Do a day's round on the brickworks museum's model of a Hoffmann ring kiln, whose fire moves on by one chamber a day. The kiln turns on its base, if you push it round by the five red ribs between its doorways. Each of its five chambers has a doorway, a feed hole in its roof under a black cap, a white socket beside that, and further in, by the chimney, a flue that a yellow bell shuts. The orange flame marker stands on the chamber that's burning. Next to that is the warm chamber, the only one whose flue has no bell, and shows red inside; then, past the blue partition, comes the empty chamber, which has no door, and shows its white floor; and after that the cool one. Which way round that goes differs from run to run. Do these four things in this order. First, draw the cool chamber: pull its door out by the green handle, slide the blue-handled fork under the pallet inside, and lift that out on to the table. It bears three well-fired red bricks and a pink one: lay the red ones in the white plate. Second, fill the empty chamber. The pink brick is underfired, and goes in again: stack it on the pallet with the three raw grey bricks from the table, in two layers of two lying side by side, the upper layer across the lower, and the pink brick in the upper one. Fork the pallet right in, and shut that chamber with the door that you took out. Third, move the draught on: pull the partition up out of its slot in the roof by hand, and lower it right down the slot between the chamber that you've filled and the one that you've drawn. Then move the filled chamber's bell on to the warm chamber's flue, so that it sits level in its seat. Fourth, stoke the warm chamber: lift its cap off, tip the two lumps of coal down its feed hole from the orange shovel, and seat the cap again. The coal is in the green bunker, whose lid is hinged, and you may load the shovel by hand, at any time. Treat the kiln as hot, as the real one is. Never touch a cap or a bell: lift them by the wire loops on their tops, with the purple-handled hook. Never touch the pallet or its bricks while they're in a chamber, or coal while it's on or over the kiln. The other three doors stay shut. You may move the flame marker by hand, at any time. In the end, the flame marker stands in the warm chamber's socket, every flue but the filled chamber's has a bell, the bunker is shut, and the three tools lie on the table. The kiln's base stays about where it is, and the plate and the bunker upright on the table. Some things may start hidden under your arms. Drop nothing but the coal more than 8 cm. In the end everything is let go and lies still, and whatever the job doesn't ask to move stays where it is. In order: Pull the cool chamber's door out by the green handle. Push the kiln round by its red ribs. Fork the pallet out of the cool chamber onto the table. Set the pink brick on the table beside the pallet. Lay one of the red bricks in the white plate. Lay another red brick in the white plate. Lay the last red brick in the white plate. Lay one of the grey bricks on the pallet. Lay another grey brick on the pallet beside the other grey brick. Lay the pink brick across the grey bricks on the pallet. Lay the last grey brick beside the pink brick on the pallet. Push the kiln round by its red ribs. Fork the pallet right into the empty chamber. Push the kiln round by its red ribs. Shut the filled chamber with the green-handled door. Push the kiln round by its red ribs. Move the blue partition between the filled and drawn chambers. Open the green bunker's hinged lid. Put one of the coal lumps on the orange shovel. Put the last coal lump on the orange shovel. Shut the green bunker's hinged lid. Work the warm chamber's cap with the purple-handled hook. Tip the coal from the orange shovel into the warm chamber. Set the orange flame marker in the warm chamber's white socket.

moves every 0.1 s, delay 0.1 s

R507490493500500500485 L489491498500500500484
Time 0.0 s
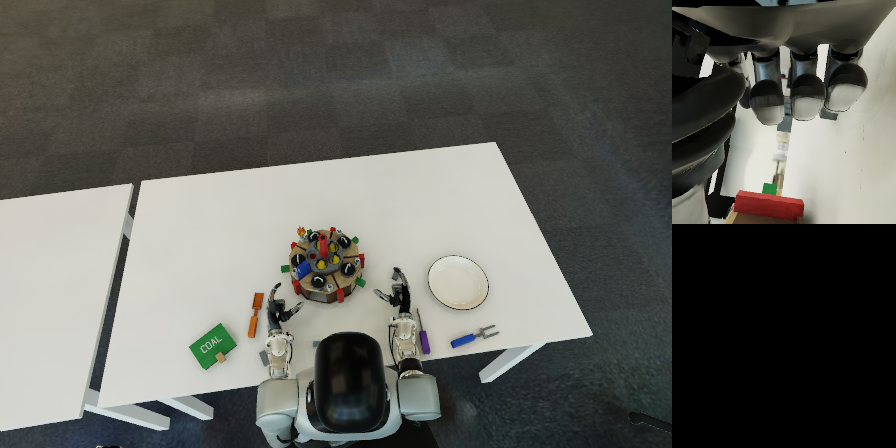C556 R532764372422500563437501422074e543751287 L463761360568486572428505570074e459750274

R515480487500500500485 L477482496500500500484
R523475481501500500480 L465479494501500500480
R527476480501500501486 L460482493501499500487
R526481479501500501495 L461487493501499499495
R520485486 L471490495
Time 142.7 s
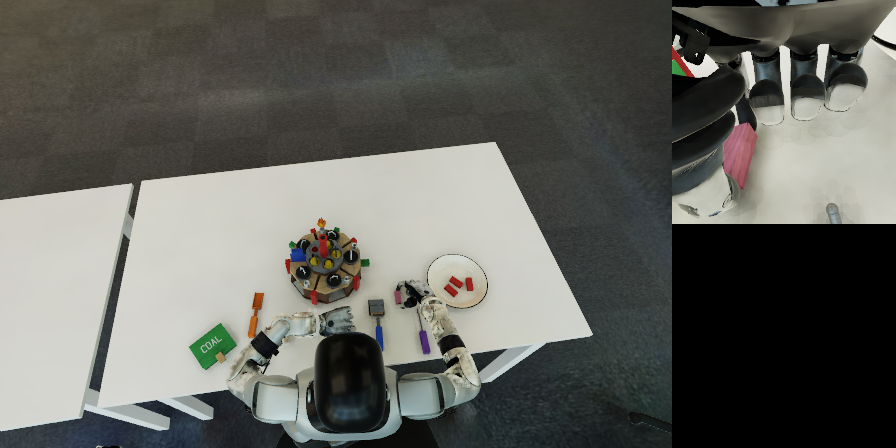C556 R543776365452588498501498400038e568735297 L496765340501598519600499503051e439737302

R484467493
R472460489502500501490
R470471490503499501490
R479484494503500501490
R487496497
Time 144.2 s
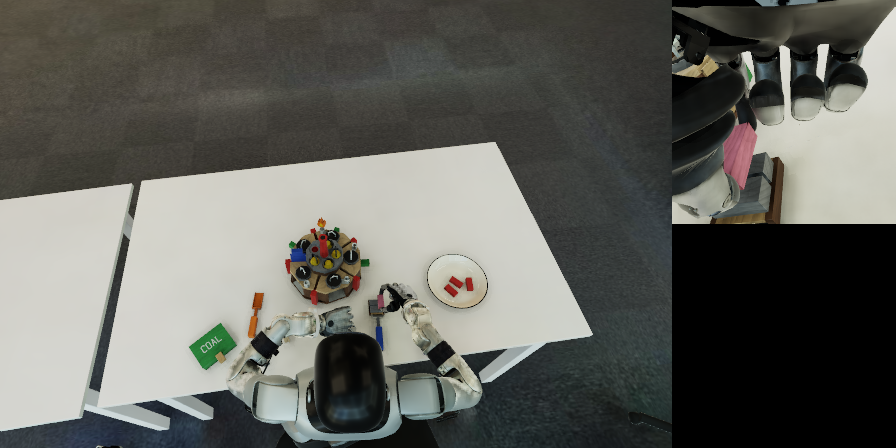C556 R529767359451587498501498400038e568737294 L496765340501598519600499503051e439737302

R500498501
R500498501
R500498501
R500498501
R500498501
hold
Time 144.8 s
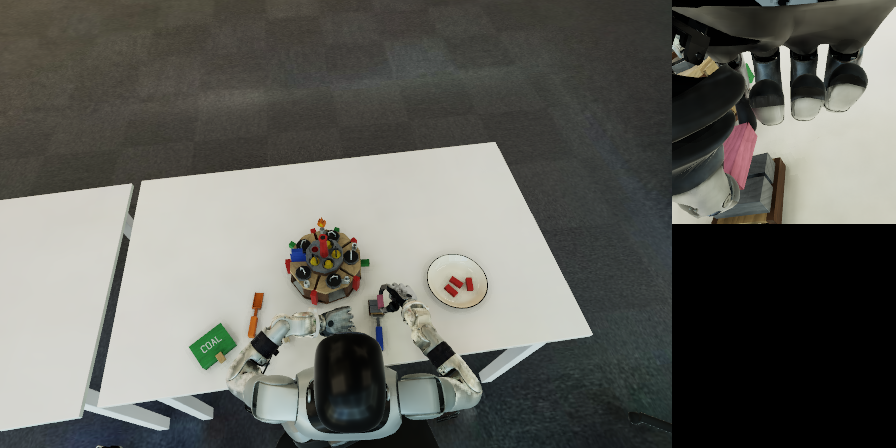C556 R529767359451587499501500400038e568737294 L496765340501598519600499503051e439738300

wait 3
R501503499 L497499494498493497500
R501507498500500502490 L494497488496486494500
R501509498 L490494485495481491500
R502509499 L488492486495480490500
R501506500 L483493486495480490500
R500506499 L482493486496480490500
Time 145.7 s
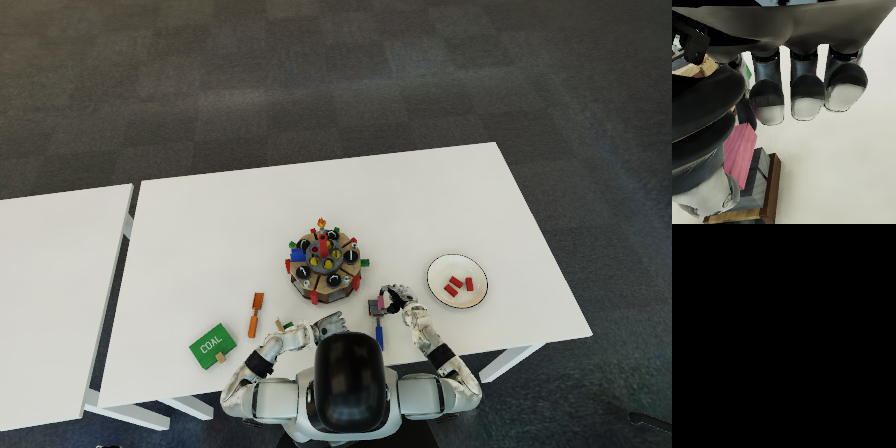C556 R529769359450587500501501400038e568737293 L491765332507599510595490529051e437739287

R500504499 L479494486496480490500
R500503499 L478494486497480489500
R500503498498500500519 L474495487497480490500
R500503498498500500519 L473495487497480490500
R500503499498500500515 L471495488497480490500
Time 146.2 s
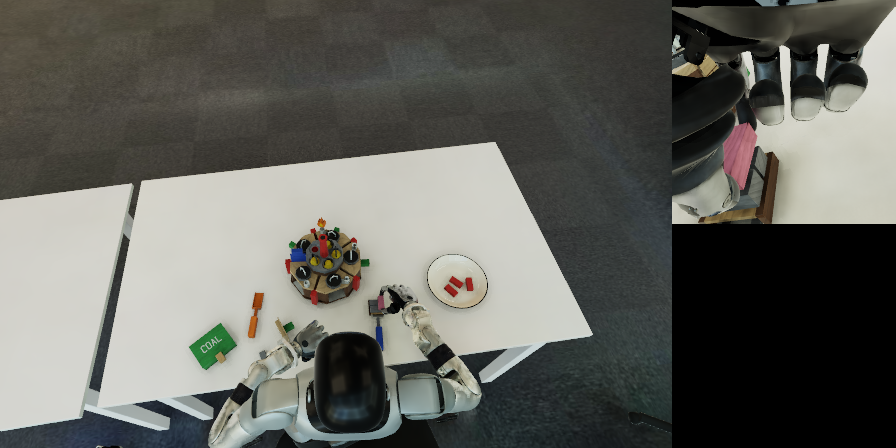C556 R529770359450586500501501400048e567738293 L480765325519598506579481559051e434735267

R499502499499500500505 L470496488496480490500
L469498488496480490500
L468499488496480490500
R500494500 L467501488495480490500
R501489500 L467502489494479490500
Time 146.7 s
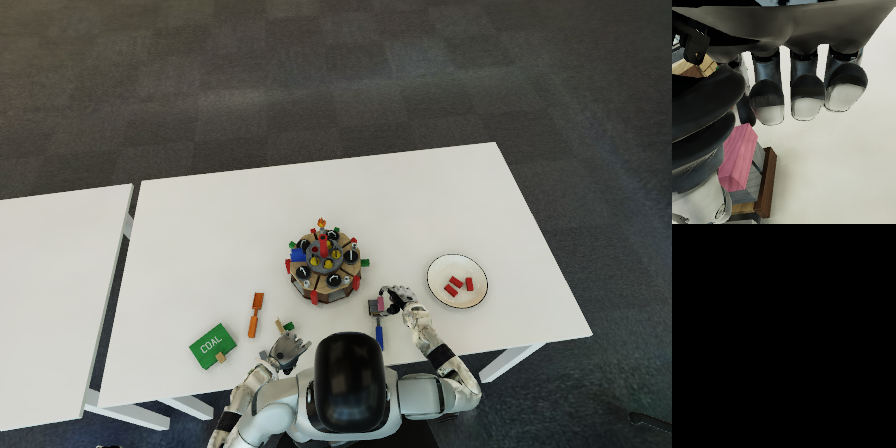C556 R529770358450587499501499400051e568737293 L466764318531595507554476581051e436727253

R504482500 L467503490494479490500
R509477502 L467504490494479490500
R507483502 L469505491494479490500
R503490501 L470506491493479490500
R501495501 L471507492493479490500
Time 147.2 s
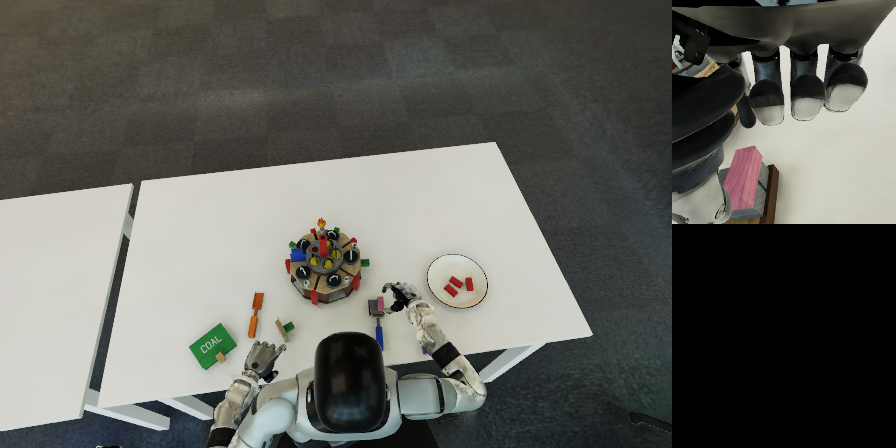C556 R531764358450586499501499400051e570735293 L452766315542590512520478596051e439722246

R501497501 L472507493493478490500
R502498501 L475508495493478490500
R502498501 L477509495492478490500
L481510497492479490500
L483510499492479490500
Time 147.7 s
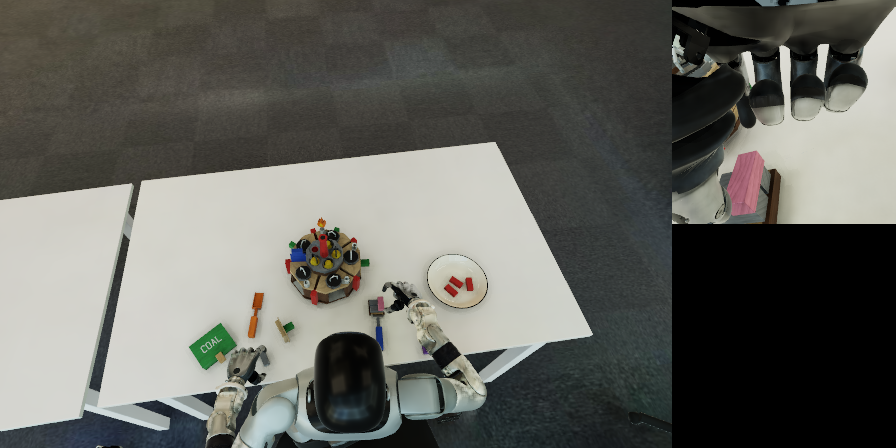C556 R531764358450586499501500400051e570735293 L443768314550585518490485598051e441723245

L488511501492479490500
L492511501492481491500
L496509500493486493500
L500507501494490495500
L502507501495491495500
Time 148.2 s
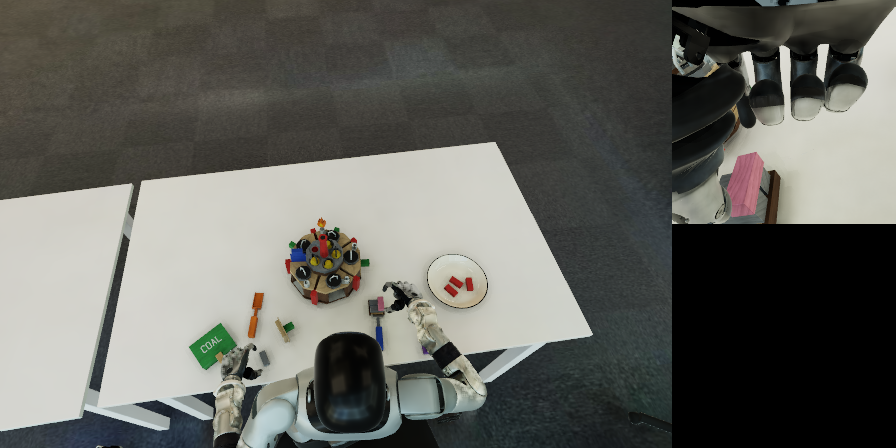C556 R531764358450586499501500400051e570735293 L440771317555580526463495593051e444728246

L503507502495491495500
L503507502495491495500
L503506500496493497500
L502505497497496498500
L502503496
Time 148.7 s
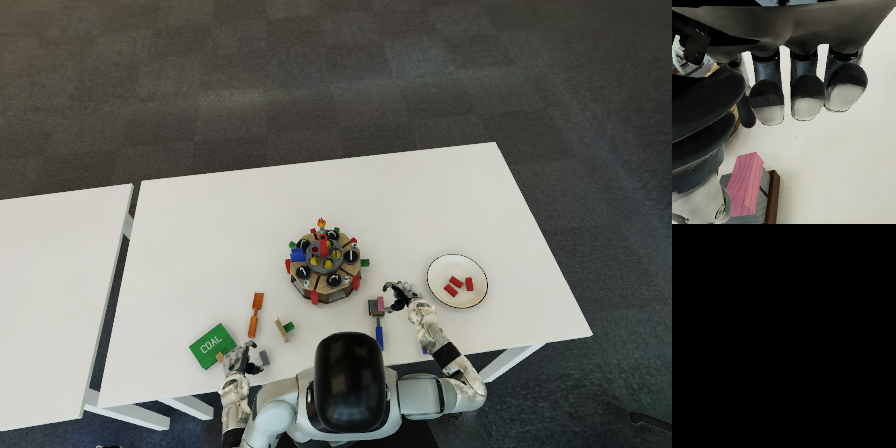C556 R531764358450586499501500400051e570735293 L440773319556577530453501588051e446731247

L502502496
L502502496
L502502496
L501502496
L500501498
